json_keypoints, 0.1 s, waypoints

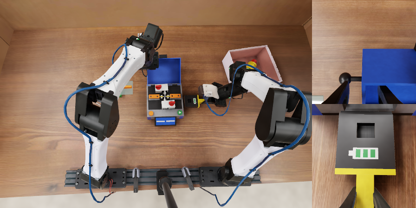R 321 -198 24, -3 57 -82, 100 1 -2, 16. L 472 63 97, 34 1 -94, 2 -100 0, 31. Camera 63 31 787, 31 -1 -95, -1 -100 0
{"right": {"points": [324.5, -266.1, 122.8, 303.3, -198.0, 24.6, 339.5, -197.5, 23.8]}, "left": {"points": [430.9, 62.5, 209.6, 472.5, 37.7, 96.8, 471.6, 88.8, 96.9]}}

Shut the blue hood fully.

{"right": {"points": [325.0, -265.4, 130.4, 314.5, -196.0, 32.5, 335.6, -195.8, 32.7]}, "left": {"points": [431.9, 62.5, 210.3, 472.6, 37.5, 97.4, 471.9, 88.0, 97.3]}}
